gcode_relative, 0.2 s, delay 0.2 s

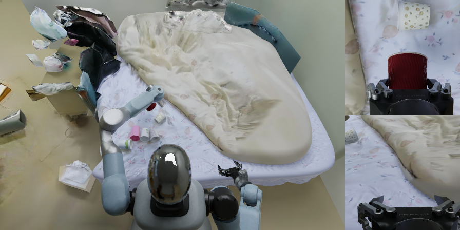R 304 -336 90, 78 20 -59, 26 -97 2, 104. L 740 178 132, 43 28 -86, -77 61 -19, 78. Camera -177 -12 1299, 57 1 -82, 1 -100 0

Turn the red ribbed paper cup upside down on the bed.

T2 G91 G1 X21.7 Y16.9 Z-3.7 A5.6 B-4.4 C-2.8 S36.9
